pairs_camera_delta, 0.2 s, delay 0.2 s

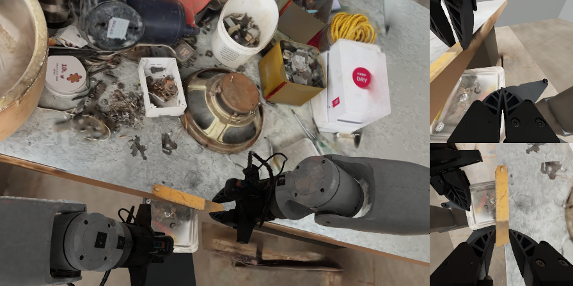R 10 132 757, -68 23 70, 17 -88 45, 23. L -93 212 745, 43 29 86, -2 95 -31, 2. Camera 692, 41 -34 -84

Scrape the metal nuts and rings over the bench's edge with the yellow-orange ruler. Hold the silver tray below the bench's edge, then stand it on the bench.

R: position x=+1 y=-3 z=+1 rotation rx=+1.6 ry=-1.4 rz=-3.4 grip=-23 | L: position x=+2 y=+2 z=-1 rotation rx=-0.1 ry=+0.1 rz=+0.0 grip=-2
